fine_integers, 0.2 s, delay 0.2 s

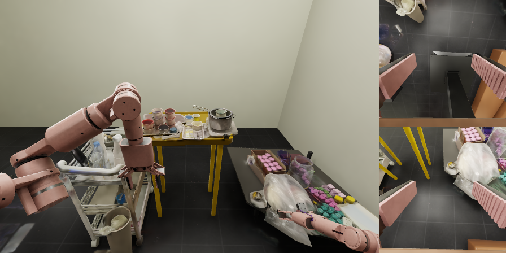R 564 -439 -129, 72 3 -69, 1 -100 -4, 81. L 479 151 126, 0 -1 -100, 5 -100 1, 81. Base. Camera 53 -1 610, 87 0 -50, 0 -100 0
56438,-43862,-12863,-28521,129,-12222,8140,47906,15136,12590,31277,819,-43,8140,0,0,0

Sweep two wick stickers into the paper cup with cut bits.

56448,-43860,-12835,-28514,124,-12239,8140,47916,15129,12602,31274,818,-41,8140,1852,-423,0
